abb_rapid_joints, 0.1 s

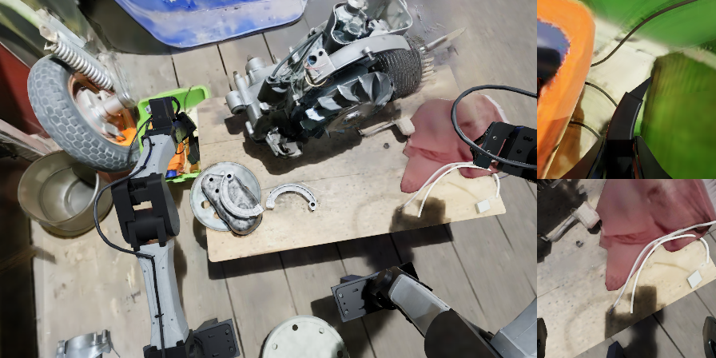R joints -48 76 97 -85 -6 -12, 193 -421 300, 36 -26 -89, -58 -82 0, 98. L joints -6 165 126 -18 5 -29, 629 149 -126, 53 -14 -83, 27 -91 32, 17. Camera 144 1 750, 26 -7 -96, -28 -96 0
T_ROB_R: MoveAbsJ [-48.5,76.3,97.3,-85.0,-5.7,-11.6], vmax, fine, tool0;
T_ROB_R: g_MoveTo 98.2;
T_ROB_L: MoveAbsJ [-6.3,165.1,125.9,-17.7,4.6,-28.9], vmax, fine, tool0;
T_ROB_L: g_MoveTo 17.1;

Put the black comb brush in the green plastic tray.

T_ROB_L: MoveAbsJ [-7.4,171.0,130.3,-15.0,3.5,-30.0], vmax, fine, tool0;
T_ROB_L: g_MoveTo 0.0;
